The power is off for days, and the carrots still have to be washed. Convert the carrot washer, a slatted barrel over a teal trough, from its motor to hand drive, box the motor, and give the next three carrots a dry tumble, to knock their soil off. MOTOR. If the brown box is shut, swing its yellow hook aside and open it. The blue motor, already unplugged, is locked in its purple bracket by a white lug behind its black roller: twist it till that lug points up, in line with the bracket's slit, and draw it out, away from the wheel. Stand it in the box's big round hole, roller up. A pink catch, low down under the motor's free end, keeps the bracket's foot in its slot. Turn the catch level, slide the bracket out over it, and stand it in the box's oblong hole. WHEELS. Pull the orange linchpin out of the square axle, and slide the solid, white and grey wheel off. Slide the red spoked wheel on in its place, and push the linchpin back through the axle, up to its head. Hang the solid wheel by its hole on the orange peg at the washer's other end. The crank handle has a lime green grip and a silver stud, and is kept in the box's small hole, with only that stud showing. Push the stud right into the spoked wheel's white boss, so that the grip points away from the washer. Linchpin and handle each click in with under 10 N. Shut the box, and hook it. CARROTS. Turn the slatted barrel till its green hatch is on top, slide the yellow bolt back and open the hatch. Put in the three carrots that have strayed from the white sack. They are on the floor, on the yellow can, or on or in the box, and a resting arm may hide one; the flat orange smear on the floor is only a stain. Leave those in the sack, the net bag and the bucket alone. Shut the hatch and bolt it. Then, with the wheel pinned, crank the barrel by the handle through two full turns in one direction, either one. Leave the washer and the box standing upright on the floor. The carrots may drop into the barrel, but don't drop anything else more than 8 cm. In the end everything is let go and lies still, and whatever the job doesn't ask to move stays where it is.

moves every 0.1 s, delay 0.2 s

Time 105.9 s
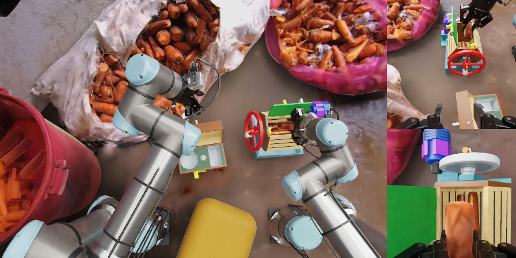C577 R595759311497595531507531405036 L507716319550587504508500400049

hold
hold
hold
hold
hold
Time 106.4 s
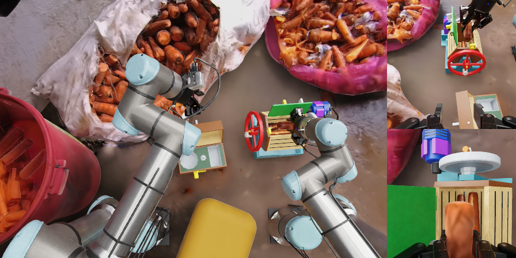C577 R595759311497595531507531405036 L507716319550587504508500400049

R500499500500500500517
R500500500500500500517
R500499500500500500517
R500499500500500500517
R500490497500500500512
R501482494
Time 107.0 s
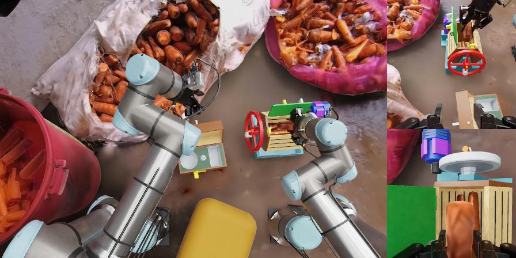C577 R595759311497595531507531405046 L507716319550587504508500400049

R501467490
R501455486
R499443492493491499500
R497434500486481499500
R493432515474465498500
